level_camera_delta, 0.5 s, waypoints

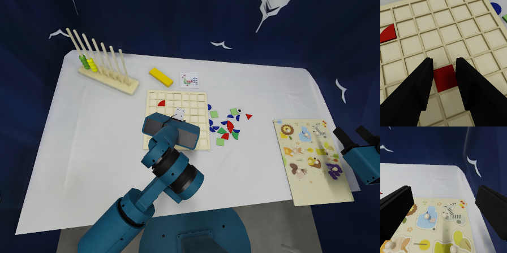R 541 454 189, -10 37 92, 99 1 10, 72. L 30 560 237, 17 82 55, 95 0 -30, 25. Camera 583, 11 92 37, 99 -12 0

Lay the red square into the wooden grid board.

R499500500500500500500 L499502499500501500515
